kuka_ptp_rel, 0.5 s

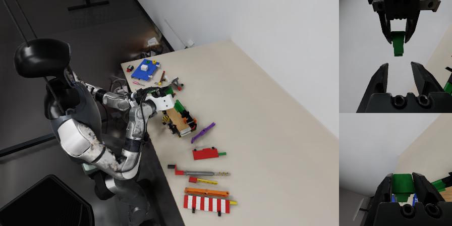R joints -30 -22 27 -27 90 2 -47, 359 -9 223, 91 42 -7, 18 -54 -82, 30. L joints -14 37 -45 -18 35 13 32, 320 36 182, 82 -39 43, 18 -53 -83, 36. Camera 117 -545 792, 26 58 -77, 92 -40 0

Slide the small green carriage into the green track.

R: GRIP(0.0)
L: PTP_REL {A1 0.00, A2 0.07, A3 0.01, A4 0.11, A5 -0.08, A6 -0.13, A7 0.09}
L: GRIP(35.5)
